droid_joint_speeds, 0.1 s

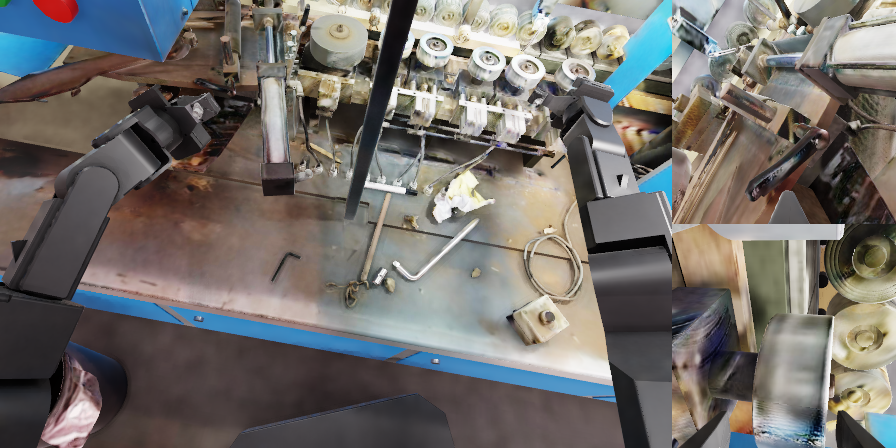R joints -70 32 34 -16 45 7 6, 729 -585 246, 87 -45 -21, 18 -11 98, 47. L joints 70 -35 -59 67 19 -23 -12, 690 182 320, 83 -50 -26, -50 -45 -74, 0. Camera 230 88 766, 42 -16 -89, -18 -98 9

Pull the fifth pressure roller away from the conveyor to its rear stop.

[-0.02, 0.00, 0.01, 0.02, 0.00, -0.01, -0.02, 0.68, 0.00, 0.00, 0.00, 0.00, 0.00, 0.00, 0.00, 1.00]
